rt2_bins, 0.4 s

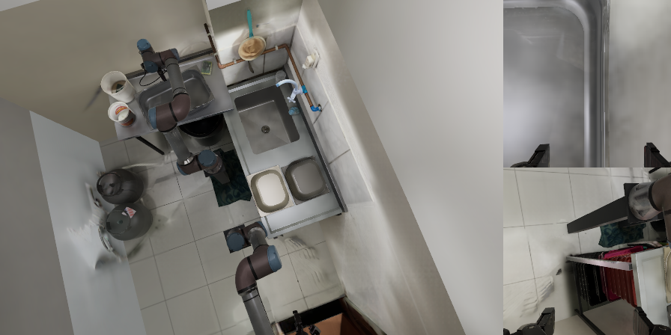R 198 -758 346, 8 41 -91, 16 89 42, 77. L -119 988 166, 1 -8 -100, -15 99 -8, 88. Camera 161 -149 1784, 6 17 -98, 94 -34 0

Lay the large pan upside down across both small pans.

0 128 128 128 128 128 128 32 128 127 130 128 128 128 0
